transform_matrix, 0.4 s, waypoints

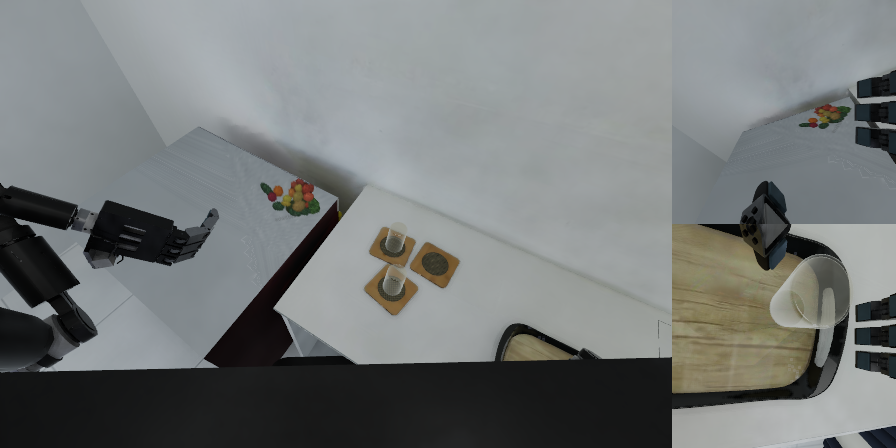R 78 -819 100, 10 17 -98, 92 36 16, 114, tips -111 -43 143, -161 -172 130, -136 -195 130, -108 -213 122. L 476 427 432, 90 30 -31, 29 -95 -9, 114, tips -112 41 144, -161 174 130, -136 197 129, -110 216 121. Base. Camera 43 -2 1006, 59 -1 -81, -2 -100 0
right matrix: -0.378 0.921 0.097 0.078 0.917 0.358 0.175 -0.819 0.126 0.155 -0.980 0.100; gripper: 0.114; thumb: -0.111 -0.043 0.143; index: -0.161 -0.172 0.130; middle: -0.136 -0.195 0.130; ring: -0.108 -0.213 0.122
left matrix: 0.322 0.292 0.901 0.476 0.010 -0.952 0.305 0.427 0.947 -0.089 -0.310 0.432; gripper: 0.114; thumb: -0.112 0.041 0.144; index: -0.161 0.174 0.130; middle: -0.136 0.197 0.129; ring: -0.110 0.216 0.121
base: 0.000 0.000 0.000

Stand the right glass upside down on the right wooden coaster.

right matrix: -0.378 0.921 0.097 0.078 0.917 0.358 0.175 -0.819 0.126 0.156 -0.980 0.085; thumb: -0.110 -0.043 0.143; index: -0.160 -0.172 0.130; ring: -0.108 -0.212 0.123
left matrix: 0.322 0.291 0.901 0.476 0.010 -0.952 0.305 0.427 0.947 -0.089 -0.310 0.432
